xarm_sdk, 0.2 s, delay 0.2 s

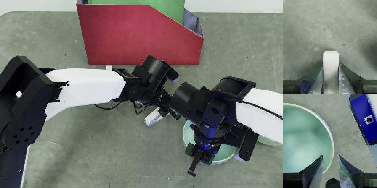R 181 -142 102, 11 -5 -99, -87 49 -12, 19. L 366 -78 44, 37 -48 -80, -80 -60 0, 20. Camera -111 -6 691, 62 1 -78, 2 -100 0
right.set_servo_cartesian([180.7, -141.9, 101.5, -173.2, 0.4, -119.3])
right.set_gripper_position(184)
left.set_servo_cartesian([366.0, -77.9, 43.9, -179.9, -37.3, -53.0])
left.set_gripper_position(194)

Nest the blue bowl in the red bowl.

right.set_servo_cartesian([180.0, -142.9, 101.8, -173.2, 0.2, -119.5])
right.set_gripper_position(174)
left.set_servo_cartesian([357.2, -68.4, 18.8, -180.5, -33.3, -52.6])
left.set_gripper_position(0)
